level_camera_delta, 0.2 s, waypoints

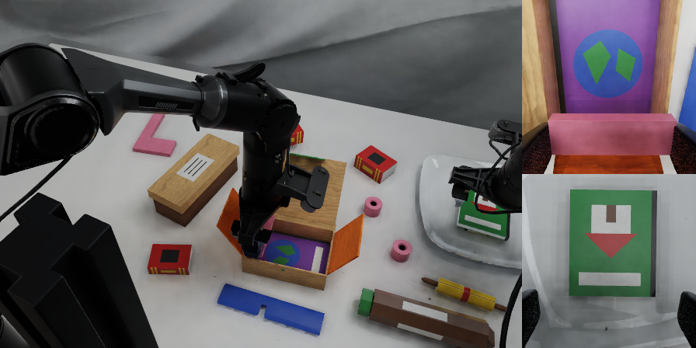R 367 536 449, 13 94 30, 92 0 -40, 95. L -2 554 419, -4 100 -6, -26 -7 -96, 79. Camera 616, 0 72 70, 100 0 0

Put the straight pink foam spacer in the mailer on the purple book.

R504505503501501500501 L499497501500500501490
